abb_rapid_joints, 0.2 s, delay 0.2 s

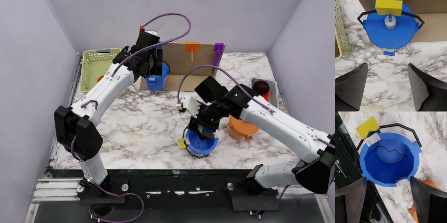R joints 43 81 74 -64 -12 -25, 187 -97 183, 8 37 -93, 95 -32 -4, 70. L joints -29 103 100 -40 -18 -17, 438 114 249, 76 -5 -65, -7 -100 -1, 65. Camera -109 44 852, 49 -1 -87, -1 -100 0
T_ROB_R: MoveAbsJ [43.5,80.9,74.5,-64.3,-11.5,-25.2], vmax, fine, tool0;
T_ROB_R: g_MoveTo 70.3;
T_ROB_L: MoveAbsJ [-29.3,102.8,100.0,-40.3,-18.3,-17.0], vmax, fine, tool0;
T_ROB_L: g_MoveTo 65.5;

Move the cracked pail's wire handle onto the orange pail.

T_ROB_R: MoveAbsJ [50.7,86.7,73.6,-57.4,-16.0,-34.4], vmax, fine, tool0;
T_ROB_R: g_MoveTo 69.7;
T_ROB_L: g_MoveTo 65.6;
